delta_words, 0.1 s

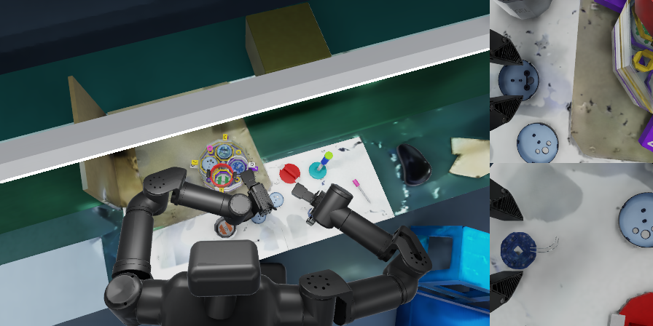R 293 1313 229, 0 100 0, 55 0 84, 64. L 58 1280 229, 0 100 -1, 91 0 42, 40. Camera 1329, 0 95 32, 100 -1 0

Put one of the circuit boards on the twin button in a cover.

R left 1 down 13 near 3 tipaway 0 open 1 L right 0 tipaway 0 open 1
